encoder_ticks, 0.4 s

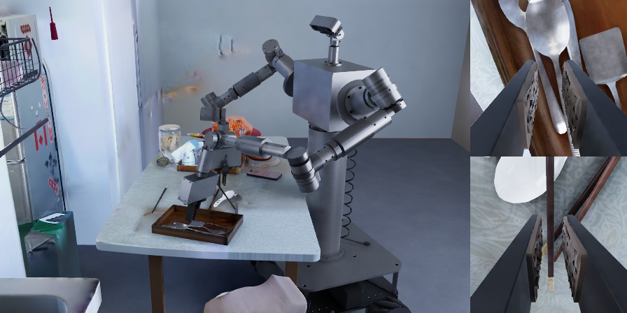R joints 147 -85 -127 -89 53 113 -23, 352 -150 57, 1 -11 -99, 100 1 0, 14. L joints 24 81 -28 -77 -56 74 -17, 553 117 61, 23 -9 -97, -81 -56 -14, 16. Camera 936 1614 847, -32 -88 -34, -94 34 0
3723,1080,600,1031,2652,3332,1788,14,2326,2972,1724,1170,1406,2888,1853,16

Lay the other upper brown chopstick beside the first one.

3711,1078,584,1044,2640,3305,1782,14,2326,2972,1724,1170,1406,2888,1853,16
